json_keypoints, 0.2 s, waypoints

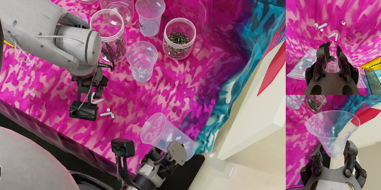R 300 -176 115, 99 -11 -12, 3 -61 79, 69. L 344 95 73, -3 -4 -100, -33 94 -2, 18. Camera 136 -182 946, 28 15 -95, 48 -88 0
{"right": {"points": [181.6, -161.7, 130.1, 298.7, -148.1, 79.9, 301.1, -203.0, 150.5]}, "left": {"points": [347.7, 99.1, 193.3, 337.6, 112.7, 73.0, 350.2, 77.0, 73.9]}}

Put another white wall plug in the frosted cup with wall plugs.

{"right": {"points": [181.9, -163.0, 129.2, 299.6, -160.4, 95.5, 301.1, -190.9, 133.9]}, "left": {"points": [344.1, 106.2, 171.5, 339.6, 124.9, 51.5, 349.2, 88.1, 51.4]}}
